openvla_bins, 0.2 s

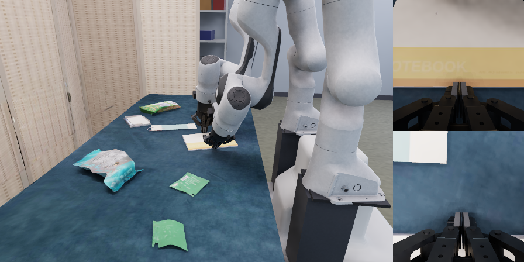R 35 -8 1211, -5 82 57, 98 -8 20, 1. L 74 56 1048, -15 47 87, 98 -7 20, 1. Camera 469, 0 -93 -38

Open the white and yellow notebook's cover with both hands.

128 128 128 128 128 128 1 128 128 129 128 128 128 0
